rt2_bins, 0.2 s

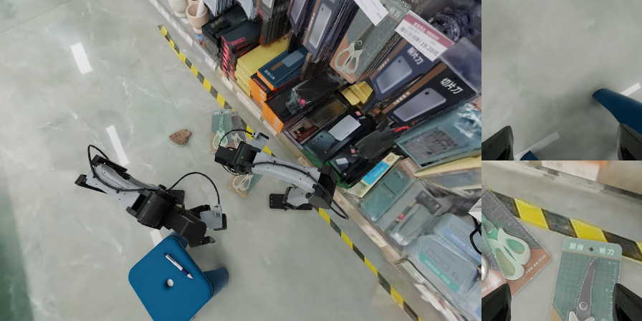R 183 -121 197, 60 -19 -77, -44 -89 -12, 69. L -132 14 268, -20 -46 -87, -94 -15 30, 72. Camera -108 -102 957, 31 4 -95, 5 -100 -3

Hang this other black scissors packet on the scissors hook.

0 119 132 96 129 147 114 68 128 128 128 128 128 128 68
